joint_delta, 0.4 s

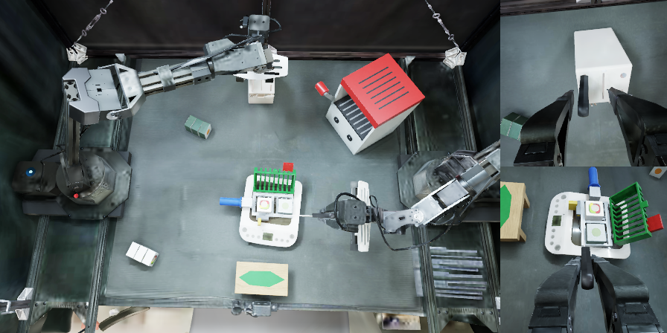R joints 36 -17 54 -73 35 93, -101 -137 142, 11 77 -63, 99 -5 12, 9. L joints 23 26 -18 23 74 -72, 264 28 154, 40 1 -92, -2 -100 -2, 38. Camera -250 27 990, 30 1 -95, 2 -100 0

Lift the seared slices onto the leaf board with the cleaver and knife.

R500500500500500500491 L506502505501501492501
